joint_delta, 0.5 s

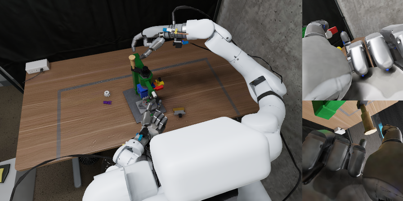R joints -6 -52 -33 -114 17 -11 44, 520 8 417, -23 60 -77, -93 -36 0, 40, tips -65 -137 234, -62 -189 234, -30 -144 134, -9 -147 131, 10 -154 122. L joints 99 2 7 -147 -97 42 33, 348 -29 280, 58 -54 61, 10 -70 -71, 30, tips -62 148 224, -60 187 225, -30 153 127, -9 155 124, 10 161 115. Camera -82 119 993, 52 -14 -84, -27 -96 0

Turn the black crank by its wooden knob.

R491532462512462506470502t500499500i500500500 L427614495542716542317513t498496501i498505501r500500500
